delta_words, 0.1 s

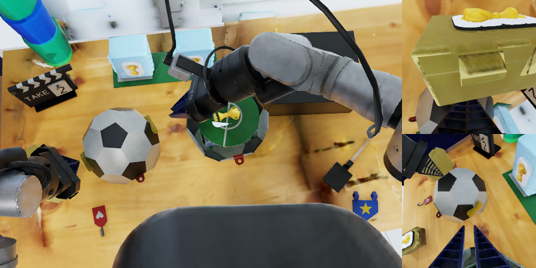R -61 756 254, -74 66 -12, 16 34 93, 17. L -293 832 151, 8 94 32, -62 -21 76, 0. Camera 888, 0 97 26, 100 0 0

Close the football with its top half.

R left 16 down 18 away 6 tipaway 9 ccw 10 tipright 8 open 1 L right 0
